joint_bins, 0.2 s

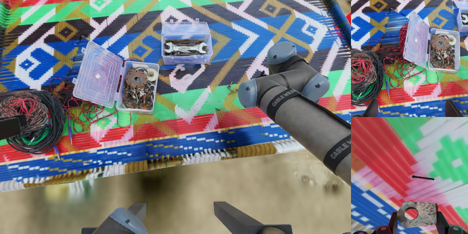R joints -76 -116 -102 -76 67 -45, 527 -418 39, -27 -46 -84, 89 -45 -4, 53. L joints -44 -53 -110 -85 71 42, 372 373 423, 48 2 -88, 0 -100 -2, 88. Camera 277 49 743, 29 -1 -96, -1 -100 1

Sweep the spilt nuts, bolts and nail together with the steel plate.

128 128 128 128 128 128 102 128 128 128 128 128 128 255
